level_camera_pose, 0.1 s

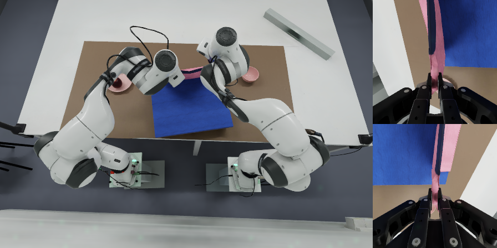R 128 796 596, -1 93 36, -29 -34 89, 12. L -105 788 564, -10 86 51, -10 50 -86, 12. Camera 1179, 0 94 33, 100 0 0
R532699399499593536471466589012 L474697391490586551490550414012

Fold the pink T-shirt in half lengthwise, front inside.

R532705389496595532466469589000 L474705381493586550492550414000
